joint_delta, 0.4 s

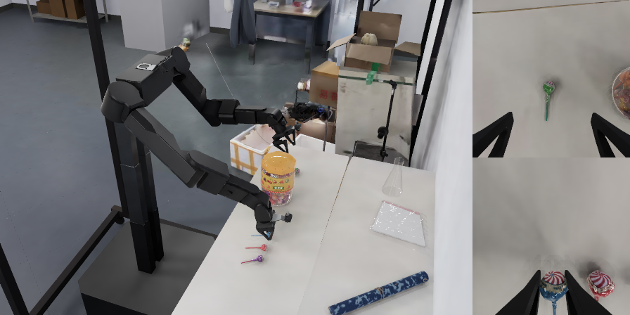R joints -62 14 103 -39 -98 -15 43, 587 -167 30, 22 5 -97, 17 -98 -1, 26. L joints 24 -24 -8 77 27 -6 -67, 535 323 140, 53 -8 -85, -13 -99 0, 84. Camera 922 -1459 1318, -29 77 -56, 94 35 0

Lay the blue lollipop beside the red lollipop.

R511488504516503502496516 L500500500500500500500501
